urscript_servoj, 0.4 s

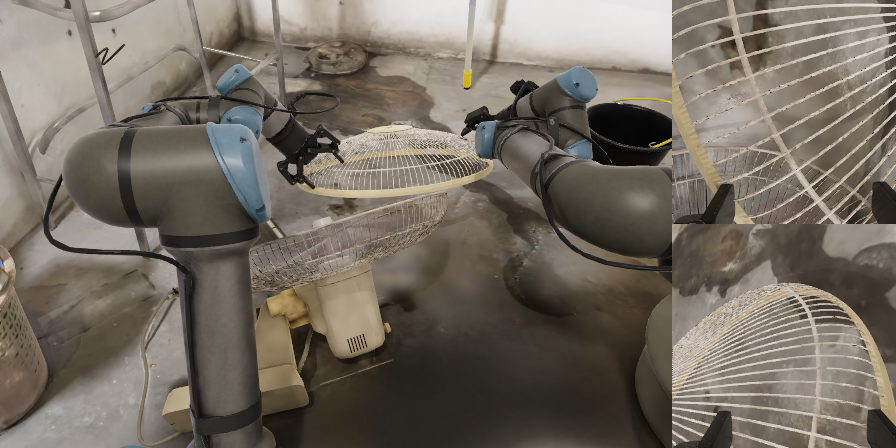R joints -83 -137 -61 -38 116 27, 896 -216 197, 47 47 -75, -7 -82 -56, 88. L joints -80 -122 -78 -70 53 -12, 737 138 190, 14 -60 -79, 33 -72 61, 88. Camera -200 -2 863, 75 10 -66, 12 -99 -2
servoj([-1.4505, -2.3870, -1.0702, -0.6641, 2.0219, 0.4712]) # right
rq_move(0) # right
servoj([-1.3876, -2.1212, -1.3629, -1.2249, 0.9206, -0.2034]) # left
rq_move(0) # left

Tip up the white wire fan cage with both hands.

servoj([-1.4606, -2.3810, -1.1055, -0.6231, 2.0505, 0.4562]) # right
servoj([-1.3941, -2.0990, -1.4107, -1.1779, 0.9110, -0.2130]) # left
